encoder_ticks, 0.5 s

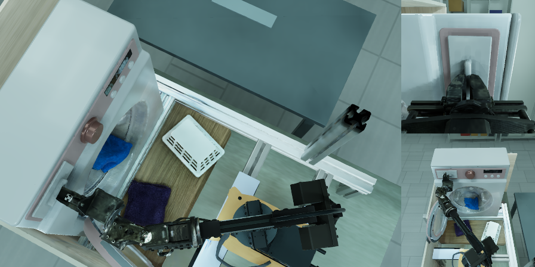R joints 36 -24 25 -79 35 173, 320 126 427, 99 2 -14, 14 0 99, 7. Camera 86 94 1147, 11 -22 -97, -89 -46 0
2455,1778,2332,1153,2444,4022,7

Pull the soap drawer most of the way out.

2518,1721,2378,1143,2508,4023,0
